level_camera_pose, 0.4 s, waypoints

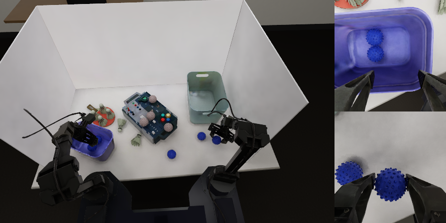R 304 987 457, -4 100 3, 83 5 -55, 51. L -404 867 393, 9 98 17, 90 -1 -44, 69. Camera 1054, 0 83 55, 100 0 0
R576747364496600503583505445051 L399717348509598517590499456069

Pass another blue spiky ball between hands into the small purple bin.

R546732360463592516587540471036 L422709348535589530569497428070
